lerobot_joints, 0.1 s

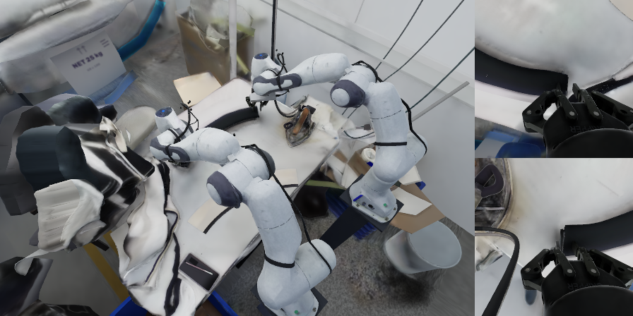R joints -2 45 7 -81 -5 124 40, 724 -270 82, -3 0 -100, 58 81 -1, 36. L joints -10 46 10 -79 -8 124 -30, 731 269 79, -1 0 -100, -51 86 0, 35. Camera 17 525 1139, 42 -38 -83, -67 -74 0
{"right_j1.pos": -2.5, "right_j2.pos": 44.6, "right_j3.pos": 7.0, "right_j4.pos": -80.5, "right_j5.pos": -5.5, "right_j6.pos": 123.7, "right_j7.pos": 40.0, "right_grip.pos": 41, "left_j1.pos": -10.5, "left_j2.pos": 46.2, "left_j3.pos": 10.3, "left_j4.pos": -78.7, "left_j5.pos": -8.3, "left_j6.pos": 123.6, "left_j7.pos": -30.5, "left_grip.pos": 40}

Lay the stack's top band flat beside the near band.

{"right_j1.pos": -2.4, "right_j2.pos": 46.1, "right_j3.pos": 6.7, "right_j4.pos": -79.5, "right_j5.pos": -5.8, "right_j6.pos": 125.4, "right_j7.pos": 40.0, "right_grip.pos": 36, "left_j1.pos": -10.1, "left_j2.pos": 48.1, "left_j3.pos": 10.0, "left_j4.pos": -76.4, "left_j5.pos": -8.6, "left_j6.pos": 123.1, "left_j7.pos": -30.6, "left_grip.pos": 36}
